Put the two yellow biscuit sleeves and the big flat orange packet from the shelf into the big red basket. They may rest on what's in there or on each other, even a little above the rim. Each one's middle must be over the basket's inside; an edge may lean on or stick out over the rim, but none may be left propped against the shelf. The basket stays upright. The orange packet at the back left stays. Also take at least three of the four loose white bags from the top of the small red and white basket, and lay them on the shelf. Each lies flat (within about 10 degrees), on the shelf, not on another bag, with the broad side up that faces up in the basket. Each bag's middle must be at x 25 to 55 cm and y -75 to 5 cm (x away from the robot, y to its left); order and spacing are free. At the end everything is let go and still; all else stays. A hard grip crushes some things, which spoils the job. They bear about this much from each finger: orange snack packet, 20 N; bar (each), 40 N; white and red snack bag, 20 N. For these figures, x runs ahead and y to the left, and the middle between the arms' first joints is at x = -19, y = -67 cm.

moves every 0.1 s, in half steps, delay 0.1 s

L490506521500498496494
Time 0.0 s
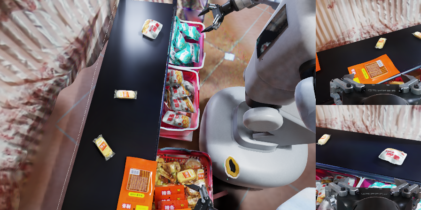C563 R547712465422562495492498600104e688667429 L512707269429558541552503585104e645683277

L482510544497494492494
Re513474527 L476510565497494490488
Re515466535 L475510571499496490488e489504493
R504504498 L473508571499496490488e496480464
L475510571497496488488
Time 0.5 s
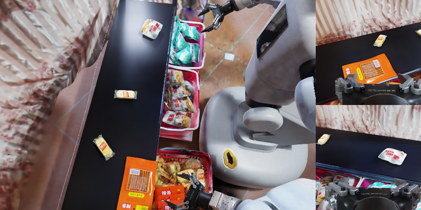C563 R547712465422562495492498600104e690664432 L507710279432564535546501589089e643681275

Re511470529 L481518572497496486488
Re514462539 L491536575494496480488e449334332
R502504498 L494538583496496478488e415372368
L492530579494498482488e394416404
L487522574495498486490
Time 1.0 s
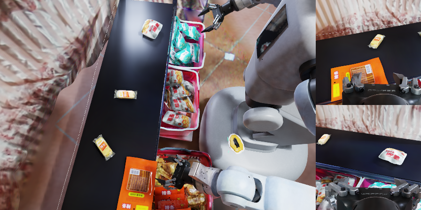C563 R547712465422562495492498600104e691660436 L500713295436571529539498592070e633653243

Re509468531 L481516570497496488494
R495514490500502496500e504472542 L477512571499496488500e376480464
R494532478499500488500 L475512571497496488500e364474469
R487534471497500488500 L472512567497496488500
R481530474499502490500 L472512565497496490500
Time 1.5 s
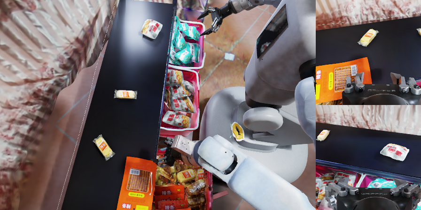C563 R547717463425566495493499600104e690658442 L495718312444579523533496594062e603648234

R481534472501502490500e479504552 L468510565497494490500e400554528
R481532470499500490500e476498563 L469508573499494490500e393546533
R487536469499500486500 L464504568497494492500
R485538473499502486500 L469508569499494490500
R485536471499502488500 L471510569499494490500e409542555
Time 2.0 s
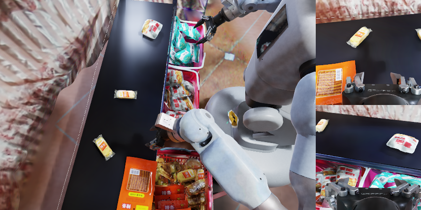C563 R542726456432573497495500600104e684661454 L489722327451586517526496596062e579660242

R489540473501500488500 L466510566497494490500
R489542473499500486500e439478594 L468512567497494490500
R489542475499502486500e431482591 L470512567499494488500e420526566
R490540477501500486500 L472512565499494488500e418506560
R491542475501500486500 L466510560497492490500
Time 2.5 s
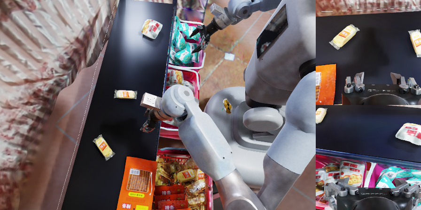C563 R539735449441580497497502600104e670658476 L482725344460591513520495598062e559670258

R490542477501502486500 L470514563497492488500
R490542477501502486500e425504550 L470514563497492488500e428494567
R490540479501502486500e426506543 L470514563497492490500e428480563
R490540481501502486500 L468512559495494490500
R490540481501502486500 L472514561497494488500
